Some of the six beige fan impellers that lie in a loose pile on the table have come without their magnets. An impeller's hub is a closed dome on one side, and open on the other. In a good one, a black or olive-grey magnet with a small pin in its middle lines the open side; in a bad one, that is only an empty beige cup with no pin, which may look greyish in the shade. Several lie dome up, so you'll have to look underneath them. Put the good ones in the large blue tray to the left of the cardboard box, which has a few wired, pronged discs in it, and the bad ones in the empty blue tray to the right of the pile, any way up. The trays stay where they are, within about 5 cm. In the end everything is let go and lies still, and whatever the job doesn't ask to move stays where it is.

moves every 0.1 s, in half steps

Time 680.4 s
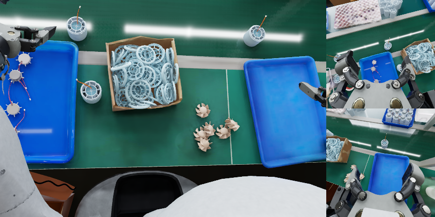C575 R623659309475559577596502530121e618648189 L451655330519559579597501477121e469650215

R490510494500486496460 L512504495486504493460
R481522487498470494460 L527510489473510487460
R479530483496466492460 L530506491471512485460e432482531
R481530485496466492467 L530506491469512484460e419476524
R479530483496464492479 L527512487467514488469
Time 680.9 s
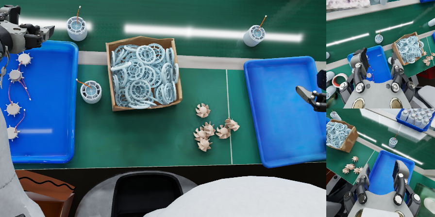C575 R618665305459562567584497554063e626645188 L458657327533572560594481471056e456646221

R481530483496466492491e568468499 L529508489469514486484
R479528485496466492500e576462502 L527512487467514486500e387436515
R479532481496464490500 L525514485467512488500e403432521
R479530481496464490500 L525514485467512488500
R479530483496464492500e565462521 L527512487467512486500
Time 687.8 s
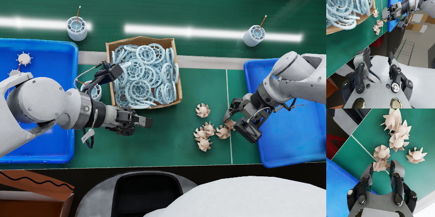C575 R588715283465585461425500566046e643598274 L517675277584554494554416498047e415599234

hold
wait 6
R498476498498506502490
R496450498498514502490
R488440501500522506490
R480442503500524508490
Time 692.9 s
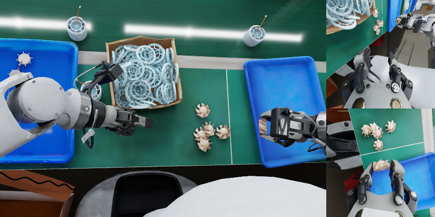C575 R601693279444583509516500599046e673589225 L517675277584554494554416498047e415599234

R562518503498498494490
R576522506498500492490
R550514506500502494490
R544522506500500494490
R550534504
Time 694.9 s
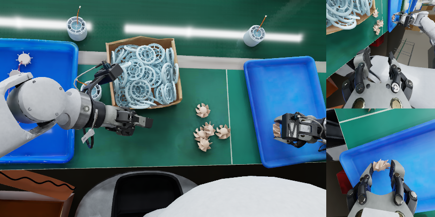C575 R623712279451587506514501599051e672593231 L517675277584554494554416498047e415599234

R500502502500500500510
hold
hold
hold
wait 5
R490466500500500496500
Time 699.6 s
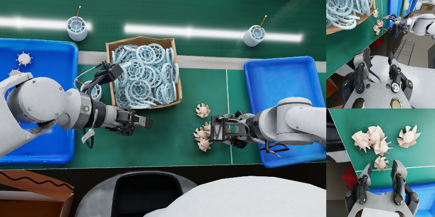C575 R582714278471596501506500600056e659605254 L517675277584554494554416498047e415599234

R502510500
R500512500
R500512498
R500510498
R500508500500500500460
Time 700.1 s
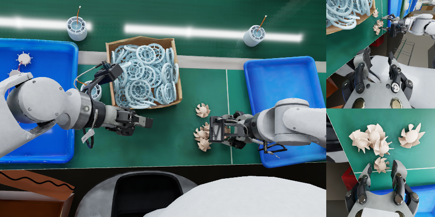C575 R582716278471596501506500600051e659606255 L517675277584554494554416498047e415599234

R500504500500500500460
R500500500500500500460
R500500500500500500460
R500500500500500500460
R500500500500500500460
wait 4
R498474500502502508490
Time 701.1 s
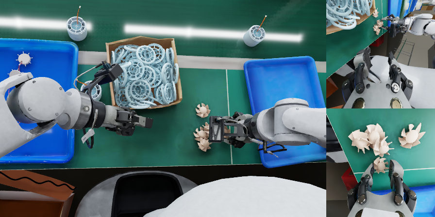C575 R582716278470595501506501600041e659606254 L517675277584554494554416498047e415599234

R494446500503502516490
R490434506505504522490
R488438507505504526490
R482446507505506530490
R476450507506506532490
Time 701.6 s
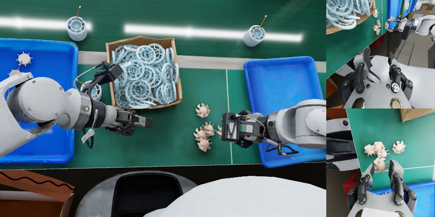C575 R577702278451587505509500600041e666601246 L517675277584554494554416498047e415599234

R472456505506506534490
R468460500504506536490
R468464498504506536490
R468464500506506536490
R468466500504508536490e503514480
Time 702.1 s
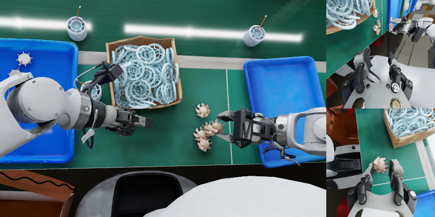C575 R566690279423562513515498599041e668600240 L517675277584554494554416498047e415599234

R468466500504506536490e501518486
R468468498504506536490
R466468498504506536490
R462466498504506536490
R462466496504504538490
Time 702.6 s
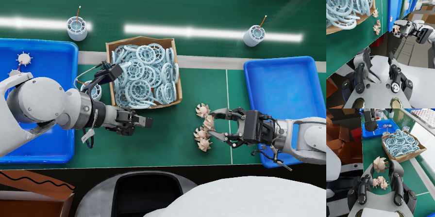C575 R557679279407531520521500598041e667605239 L517675277584554494554416498047e415599234

R478482495503502522490
R494500496
hold
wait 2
R470504499499496488490
R440508497497492476490
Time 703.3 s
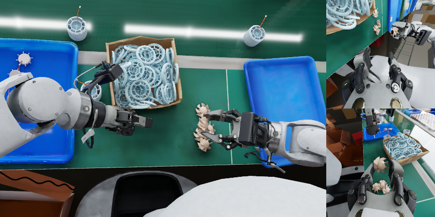C575 R552680278408533519520500598041e665607242 L517675277584554494554416498047e415599234

R434494497499490482490
R434494497499490482490
R428502497497490476490
R432494497499490480490
R430494497499488480490
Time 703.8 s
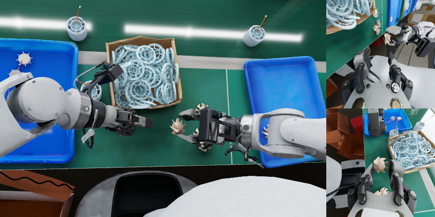C575 R536682277415552511513500599041e658611252 L517675277584554494554416498047e415599234

R428500497497488478490e448532550
R432492497499490484490e450532542
R440488495499494488490
R446490497499494488490
R462488500500496494490
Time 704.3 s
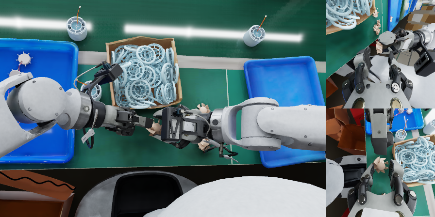C575 R523682276423564504507501600041e647617262 L517675277584554494554416498047e415599234

R472484505
R476484503
R480484505
R482488503
R484488503
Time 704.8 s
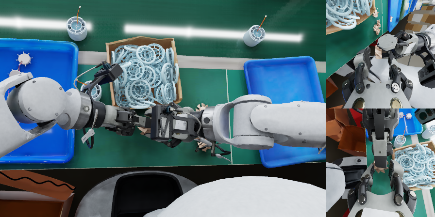C575 R517678276424564504506500600041e642618265 L517675277584554494554416498047e415599234

R484488503
R488490503
R490492504
R490492504
R490492504
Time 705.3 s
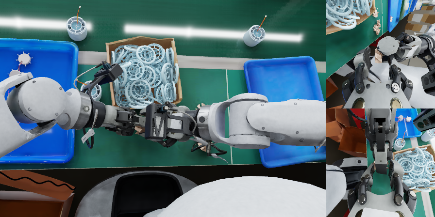C575 R514676277424564504506500600041e640618267 L517675277584554494554416498047e415599234

R490492504e494508500
R492494506e494508498
R494498502 L500500500500500500460
L500500500500500500460
L500500500500500500467
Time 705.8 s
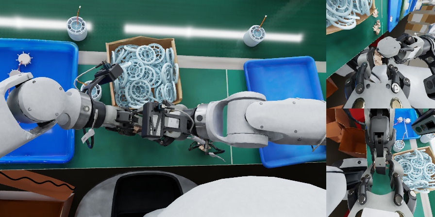C575 R513675277423564505506500600041e639619267 L517675277584554494554416498028e415599234

L500500502500500500473
L500500502500500500473
L500500500500500500473
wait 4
R500500500500500500518
R500500500500500500518
R500500500500500500515
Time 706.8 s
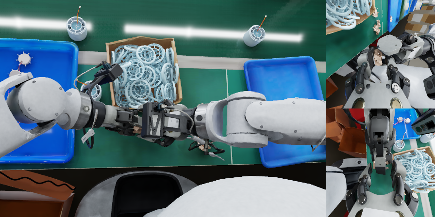C575 R513675277424564505506500600055e639619267 L517675277584554494554416498028e415599234

hold
hold
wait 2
R526514501498502498500 L470494501500500504490
R550528502498504496500 L442488499502500506490
R560534505498506494500 L432484503502498508490
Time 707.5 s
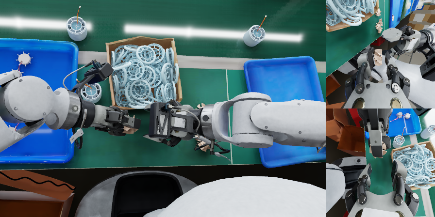C575 R519679278425566506508501600057e643618265 L509674277582557494557418498028e413596231

R558526509496510492500 L434500497501498512490
R553520513494514490500 L434516495503498516490
R553520515495516488500 L430524491501500518490
R536512510496510492500e517502481 L454516492499500512490
R536512510496510490500e515502483 L454518494501500512490
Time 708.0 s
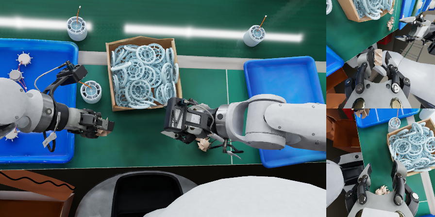C575 R530684281432572511518503598057e649616260 L495677275575566496566425497028e411589225

R541514514495516488500 L442524491501500516490
R547516518493518486500 L428528489501498520490
R533510512496510492500 L450518494499498514490
R531510514498510492500 L452518492499500512490
R541516518497516488500 L442526489501500516490
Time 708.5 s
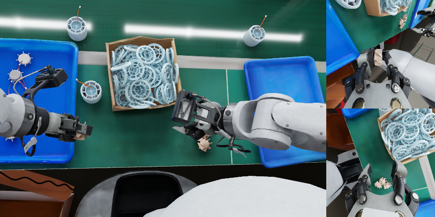C575 R539687284440579515529504596057e652615258 L483682274566575496575434496028e410586222

R547520518495518486500 L428530489501500520490
R529512513496510492500 L454520492499500512490
R531516514496512490500 L456526492500498510490
R545526520495518486500 L448538489501500514490
R547528520495518486500e505508488 L443542487499500516490
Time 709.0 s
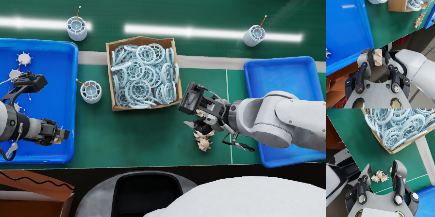C575 R549692288451585518542504591057e653615257 L468689272555583497583444495028e409584220

R549532520495518486500e503510488 L454548490499498512490
R547536516493520486500 L460556492500498510490
R545534514493518486500 L468556490500500508490
R533526512495512488500 L482548493
R526518509496510490500 L492542494
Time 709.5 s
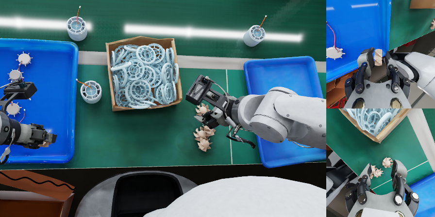C575 R561700292467592520556502583057e653616255 L459702271549587498587451496028e410588222

R520514509498508494500 L496534494498500502490
R516512507498506496500 L494528496
R514512503496506496500 L496522498e504520498
R510510500496506496500 L496518498e502518496
R508508502 L500516498
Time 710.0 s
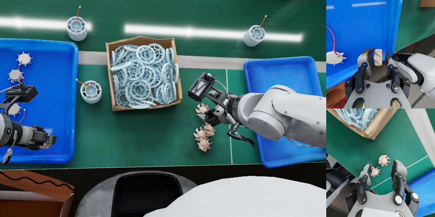C575 R564703294471594520560501580057e653617256 L458708270548588498588452496028e411592223

R506506502500502498500 L498514498
R508506502500502498500 L498512500
R508506502498504496500 L498512498500500502490
R508506502 L500512498
L500508496500502500519
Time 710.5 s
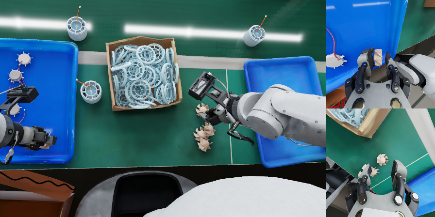C575 R566704294474594520562500578057e652617256 L458711270547588498588453496029e411594224

L500504498500500500519
L500502498500500500515
hold
hold
hold
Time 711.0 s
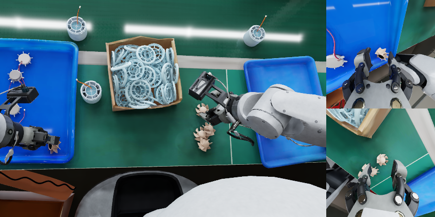C575 R566704294474594520562501578057e652617256 L458711270547588498588453495045e411594224

hold
hold
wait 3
R500514500 L496472502
R500526500 L492442504498500496500
R500530496 L489436512
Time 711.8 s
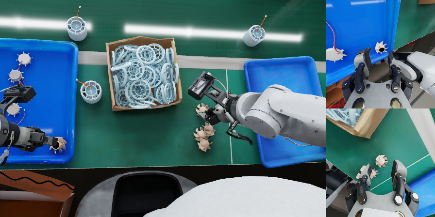C575 R566707295474594521562500578057e652618256 L457706269548587496587451496045e410591222

R500526494 L521454517502500492500
R500524496 L555466517501500486500
R498522496 L563470515501500484500
R498520496 L565480515501500486500
R498518496 L569488513501500486500
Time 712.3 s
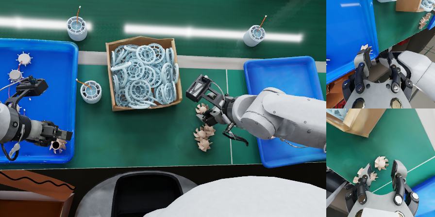C575 R566712295474594520562500578057e650620256 L470698272558582497581442496045e411591223

R500518496 L577490514501500484500
R498518496 L574486512499500484500
R498518496 L574480512499500484500
R498516496 L570476511501500486500
R500510496500500500460 L568468511501500486500
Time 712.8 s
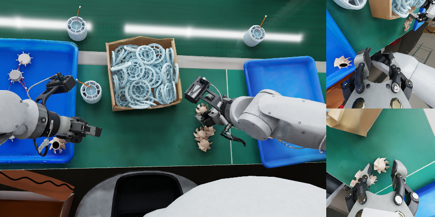C575 R566716295474594520563500578051e649621256 L488694274568573496573432497045e412596227

R498506498500500500460 L568462509499502484500e506520502
R498502498500500500460 L566460509501502484500e506520502
R500502498500500500462 L564458507501500484500
R500502496500500498462 L562456507499500486500
R500502496500500498462 L558458507499500486500
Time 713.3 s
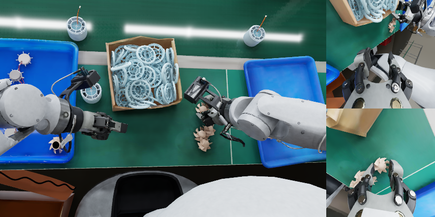C575 R566716295474594521563500578039e649621256 L502686276576565495565424498045e413600228

R500502496 L540470508500500490500
R500502496 L530476505500500492500
R500502496 L530476507500500492500
R500502496 L532476506500500494500
R500502496 L526480505502500494500
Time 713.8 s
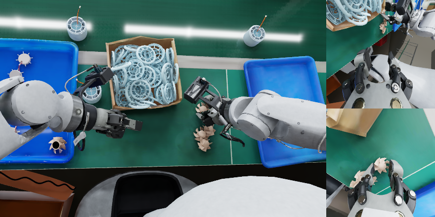C575 R566716295474594521563500578039e649621256 L511680276581559494559419498045e414602230

R500502496 L520482505
L516486505500500496500
L514486505
L512488505
L512488505500500496500
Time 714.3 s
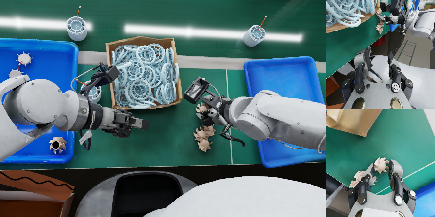C575 R566716295475594521563500578039e649621256 L515677277582556494556417498045e415603230

L512488505
L510490504
L506492504
L504492504
L502494504
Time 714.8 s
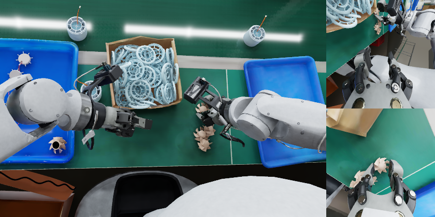C575 R566716295475594521563500578039e649621256 L517676277583555494555417498045e415603231

L502496504
hold
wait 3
R498476496502498508490
R496450496505494514490
R494438502509492518490
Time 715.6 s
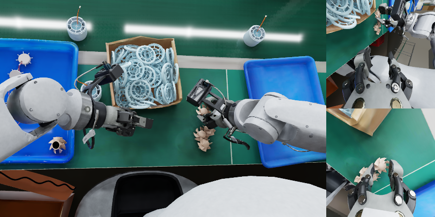C575 R565711292468592521560503580039e653619253 L517675277583555494555417498045e415603231

R492438504513492521490
R488444499515492525490
R484450493515490527490
R483458487513488529490
R481460485515488529490
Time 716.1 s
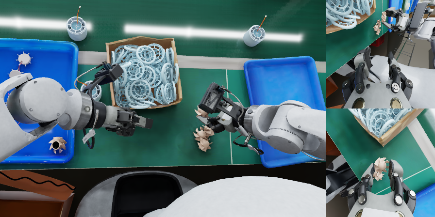C575 R559698290444579527550506587039e660614246 L517675277583555495555417498045e415603231

R481462485517488529490
R479464481515488531490e518496465
R479466481513488531490e514498469
R479468483515488531490
R481468485515488531490
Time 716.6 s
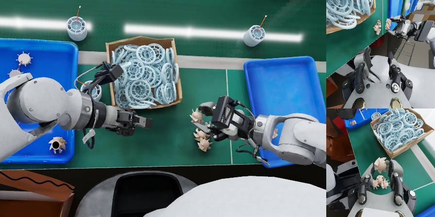C575 R553689285423558527538506592039e664612239 L517675277583555495555417498045e415603231

R481468483515488529490
R481468483515488529490
R479466483515486531490
R477468483515486531490
R475466483515488531490
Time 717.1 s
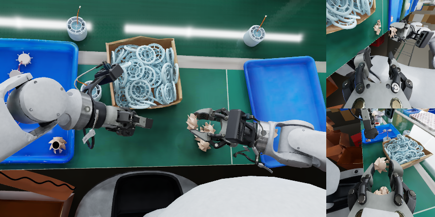C575 R546680280407530522524502597039e663614238 L517675277583555495555417498045e415603231

R484482491507494516490
R496496500
R500496504
R500496504
R500496504
R500496504
R500496504
R500496504
R500496504
R500498502
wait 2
R474504499499494486490
R448508497497488472490
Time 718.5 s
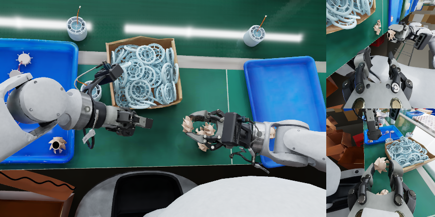C575 R542681278407532518519501598039e661616241 L517675277583555495555417498045e415603231

R432498497499486470490
R430498497499486470490
R430498495497486470490
R430496497497486470490
R438486499499490478490
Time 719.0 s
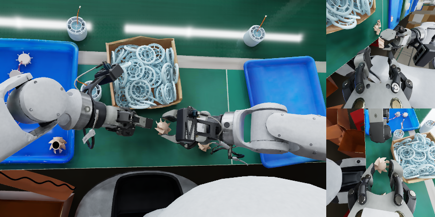C575 R527683276419558506508501600039e652621252 L517675277583555495555417498045e415603231

R444480499501492488490e455526530
R456478500500496496490e465524516
R462478500
R480488501
R484490501
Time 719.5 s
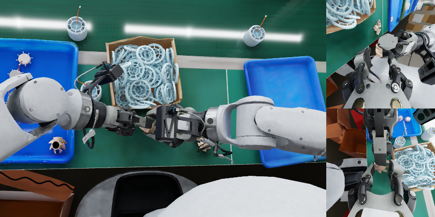C575 R518678276421561504506501600039e645625257 L517675277583555495555417498045e415603231

R484490503
R484488503
R488492501
R490494502
R490494502
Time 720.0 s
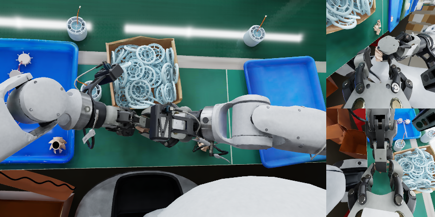C575 R515676276421561504506501600039e643626258 L517675277583555495555417498045e415603231

R490492504
R490492504
R492494504
R496498504 L500500500500500498460
L500500500500500498460
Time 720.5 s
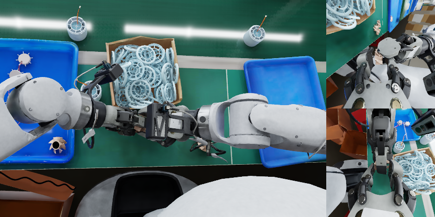C575 R513675277421561504506501600039e641626259 L517675277583555495555416498032e415603231

L500500498500500500468
L500500498500500500476
L500500498500500500477
L500500496500500500477
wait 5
R500500500500500500520
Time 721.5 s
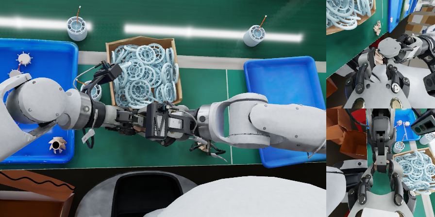C575 R513675277421561504506501600039e641626260 L517675278583555495555416498024e415603231

R500500500500500500520
R500500500502500500516
hold
hold
hold
hold
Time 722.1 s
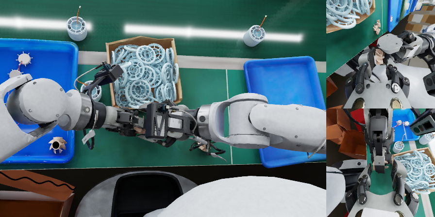C575 R513675277421561505506500600056e641626260 L517675277584555495555416498023e415603231

R524514497500496498500 L470494507500500504490
R548530498500494498500 L441488509500500506490
R560538503500496496500 L431486515502498508490
R558536503500492492500 L433502515503500512490
R554532501502486490500 L433516515503500516490
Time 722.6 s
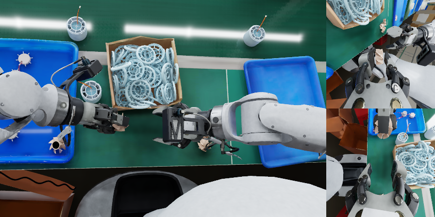C575 R524682276423563499498499600056e648623256 L503675278579561494561421497023e412596227

R552528507504484490500 L431522517501500518490
R536518508502490492500 L453512512501500512490
R536518508502490492500 L453514514501498512490
R542520504502484490500e510494492 L441520513501500516490
R552526509503482488500e510494492 L429526517503500520490
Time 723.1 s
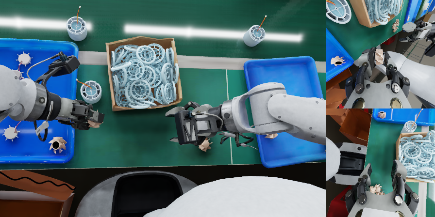C575 R535687276429569490484497599056e651619256 L488680281570571495571430496023e411593226

R534518508502490494500 L455516514501498512490
R534518508502490494500 L455516512501498512490
R542520504502484490500 L441522511501500516490
R552526509505482488500 L429526515501500518490
R534516508502488494500 L455516510499500512490
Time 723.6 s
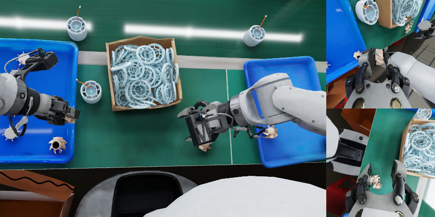C575 R545692277435574483470496595056e652617256 L474686284560580496580440496023e411592225

R536518506502488492500 L459522510500500510490
R548524504502482490500 L449534510501500514490
R552526507503482488500 L445540509501500516490
R554526509505480488500 L458546508501500512490e506526502
R554526507505478488500 L466554508500500508490e510534506
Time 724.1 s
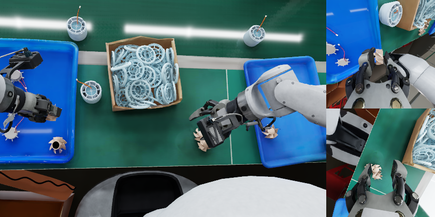C575 R555697277445580475455497589056e653615256 L463694286551586497586449495023e412595226

R550526506503482488500e499476518 L472554505500498506490
R540520506502486492500e499474522 L484546503
R532514506502488492500 L494540500
R524510505502492494500 L498534500498500502490
R518508503502492496500 L496528500
